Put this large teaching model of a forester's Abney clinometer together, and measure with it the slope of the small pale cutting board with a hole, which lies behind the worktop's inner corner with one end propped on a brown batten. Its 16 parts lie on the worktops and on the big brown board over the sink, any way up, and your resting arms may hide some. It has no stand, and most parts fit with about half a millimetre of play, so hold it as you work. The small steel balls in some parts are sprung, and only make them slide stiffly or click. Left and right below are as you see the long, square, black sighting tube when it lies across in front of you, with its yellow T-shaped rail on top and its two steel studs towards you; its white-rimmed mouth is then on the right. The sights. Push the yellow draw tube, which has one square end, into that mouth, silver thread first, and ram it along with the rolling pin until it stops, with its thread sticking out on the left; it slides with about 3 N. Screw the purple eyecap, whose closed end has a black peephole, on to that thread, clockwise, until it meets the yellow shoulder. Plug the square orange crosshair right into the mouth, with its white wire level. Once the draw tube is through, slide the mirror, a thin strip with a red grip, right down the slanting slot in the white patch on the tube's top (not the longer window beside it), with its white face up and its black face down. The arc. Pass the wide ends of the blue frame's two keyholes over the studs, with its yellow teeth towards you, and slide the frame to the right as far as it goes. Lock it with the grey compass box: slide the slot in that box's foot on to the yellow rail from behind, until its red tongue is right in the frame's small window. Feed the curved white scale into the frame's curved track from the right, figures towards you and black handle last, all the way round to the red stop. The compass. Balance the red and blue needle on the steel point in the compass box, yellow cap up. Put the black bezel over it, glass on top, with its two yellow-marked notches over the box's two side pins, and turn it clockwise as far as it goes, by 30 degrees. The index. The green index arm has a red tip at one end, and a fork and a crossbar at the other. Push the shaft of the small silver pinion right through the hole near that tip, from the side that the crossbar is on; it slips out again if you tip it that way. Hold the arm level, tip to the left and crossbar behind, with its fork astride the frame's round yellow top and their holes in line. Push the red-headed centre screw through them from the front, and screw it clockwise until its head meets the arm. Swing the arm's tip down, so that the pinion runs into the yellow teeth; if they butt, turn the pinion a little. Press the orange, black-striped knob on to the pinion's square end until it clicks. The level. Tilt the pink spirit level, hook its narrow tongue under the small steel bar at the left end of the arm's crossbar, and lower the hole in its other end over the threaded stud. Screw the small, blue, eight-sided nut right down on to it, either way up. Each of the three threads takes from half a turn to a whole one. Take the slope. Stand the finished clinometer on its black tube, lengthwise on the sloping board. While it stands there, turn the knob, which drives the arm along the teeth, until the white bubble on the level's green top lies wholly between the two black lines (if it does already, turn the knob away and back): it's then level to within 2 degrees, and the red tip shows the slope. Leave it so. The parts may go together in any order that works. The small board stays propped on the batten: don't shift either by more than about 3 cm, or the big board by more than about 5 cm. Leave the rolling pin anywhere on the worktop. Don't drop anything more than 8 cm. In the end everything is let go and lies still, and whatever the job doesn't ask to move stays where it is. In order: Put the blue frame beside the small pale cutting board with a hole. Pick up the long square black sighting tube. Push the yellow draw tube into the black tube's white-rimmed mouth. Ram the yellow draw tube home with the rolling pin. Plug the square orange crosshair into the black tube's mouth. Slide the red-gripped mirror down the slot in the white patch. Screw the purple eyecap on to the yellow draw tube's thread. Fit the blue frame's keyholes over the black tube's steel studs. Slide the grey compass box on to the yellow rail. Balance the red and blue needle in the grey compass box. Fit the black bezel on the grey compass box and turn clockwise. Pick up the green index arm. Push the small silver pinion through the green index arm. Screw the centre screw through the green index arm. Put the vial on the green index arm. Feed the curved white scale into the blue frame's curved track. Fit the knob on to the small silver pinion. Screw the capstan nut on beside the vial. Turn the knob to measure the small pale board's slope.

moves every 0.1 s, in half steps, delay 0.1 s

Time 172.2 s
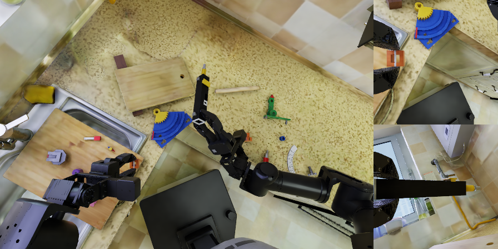C576 R528649291435467568448585491032e645637219 L478673249542588523501525403028e422596155

R497500501 L519494511510494492490
L519494511510494492490
L523494513510494492490
L525494513511494491490
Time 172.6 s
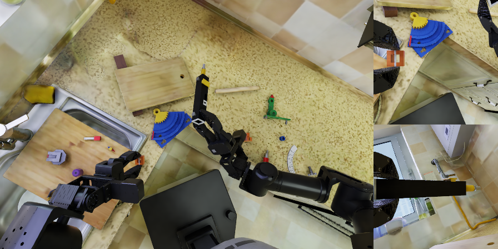C576 R528649291435467568448585491032e645637219 L483672252545583532507533406028e422596154

L524492514511492491490
L520494509507494493490
L520494509507494493490e503514492
R499502502 L523492513511492491490e502514489
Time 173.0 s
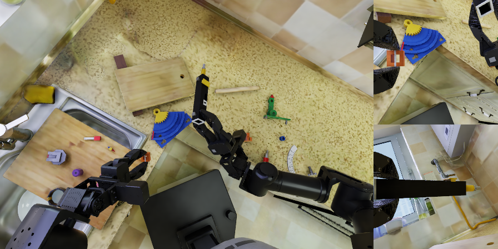C576 R528649291435467568448585491032e645637219 L487671255548578540514538409028e422597153

L527490514512492489490
L528492512511492491490
L520494509509494494490
L523492506508494491490
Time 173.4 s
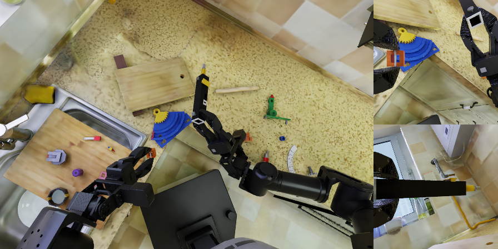C576 R528650292435467569448585491032e645637219 L492670258550571549521545413028e422599152

L525490510510492490490
L528490509511492491490
L529490510511492491490
L523494506507496493490
